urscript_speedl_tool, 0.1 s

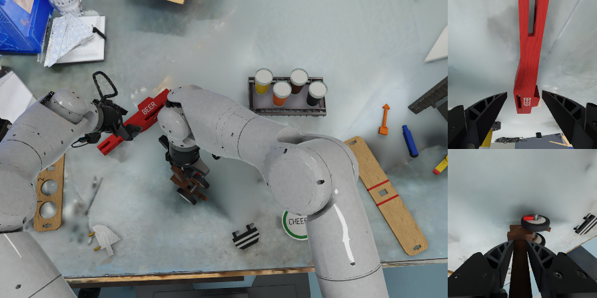R -111 920 266, -11 97 -23, 78 -5 -62, 22. L -265 962 438, 36 87 34, -70 0 72, 75. Camera 1026, 0 94 34, 100 0 0

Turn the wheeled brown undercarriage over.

speedl(in_tool([-0.007, 0.002, 0.016, 0.00, 0.00, 0.00]), a=5) # right
rq_move(255) # right
speedl(in_tool([0.000, 0.000, 0.000, 0.00, 0.00, 0.00]), a=5) # left
rq_move(40) # left
